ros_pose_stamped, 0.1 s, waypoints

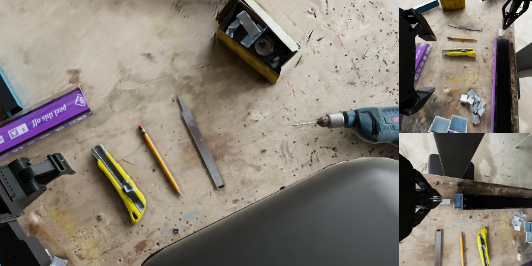R 112 -54 32, -1 34 -94, 100 3 0, 1. L 323 214 93, 1 -31 -95, -17 94 -30, 107. Camera 162 20 898, 17 -8 -98, -41 -91 0
right_pose: {position: {x: 0.1121, y: -0.0540, z: 0.0320}, orientation: {x: -0.685, y: -0.707, z: -0.121, w: 0.124}}
right_gripper: {position: 0.0010}
left_pose: {position: {x: 0.3232, y: 0.2142, z: 0.0927}, orientation: {x: 0.088, y: -0.984, z: 0.155, w: 0.007}}
left_gripper: {position: 0.1069}

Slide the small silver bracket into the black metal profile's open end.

right_pose: {position: {x: 0.1120, y: -0.0498, z: 0.0321}, orientation: {x: -0.685, y: -0.708, z: -0.121, w: 0.123}}
right_gripper: {position: 0.0000}
left_pose: {position: {x: 0.3234, y: 0.2138, z: 0.0932}, orientation: {x: 0.088, y: -0.984, z: 0.154, w: 0.007}}
left_gripper: {position: 0.1074}
